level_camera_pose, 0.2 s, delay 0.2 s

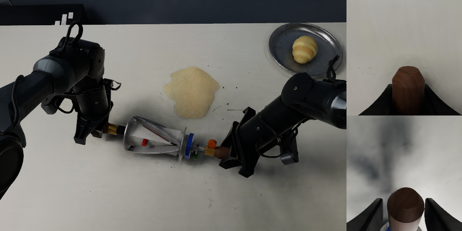R 117 600 242, -48 87 -11, -21 -24 -95, 41. L -170 608 313, -5 99 -11, 23 12 97, 27. Camera 640, 0 87 49, 100 0 0
R529650311452587489479476405041 L458652328495599489523512597027

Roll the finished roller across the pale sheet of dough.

R530647311453587488479475405042 L458652328495599489523512597000
